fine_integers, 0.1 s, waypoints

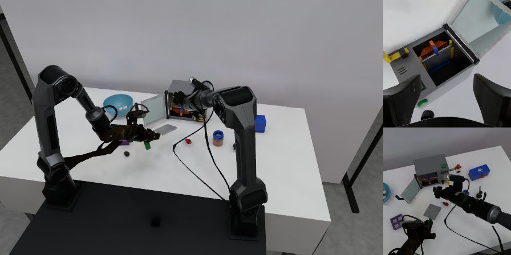R 432 -32 201, 69 39 -61, 2 83 55, 65. L 301 67 127, 60 -57 -55, 45 82 -36, 16. Camera -498 -229 888, 75 13 -65, 18 -98 0
43169,-3216,20071,3024,23058,6814,6500,30121,6690,12675,3500,22137,-6789,1624

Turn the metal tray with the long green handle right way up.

40797,-2532,21929,3264,23513,7562,5799,30445,6996,14053,1726,22241,-7583,0
